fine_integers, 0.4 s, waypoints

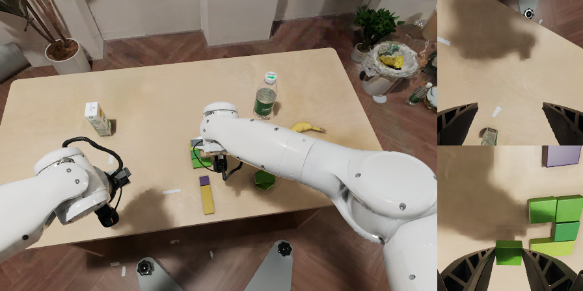R 566 -33 48, 34 -2 -94, 7 100 0, 26. L 428 255 132, 30 17 -94, -48 88 0, 70. Camera 175 13 772, 47 -6 -88, -11 -99 1
56553,-3276,4780,917,27955,-165,2623,42804,25514,13211,-6887,27137,1265,6984

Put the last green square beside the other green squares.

56230,-926,4241,-160,27943,23,1598,42805,25513,13211,-6868,27145,1263,6982
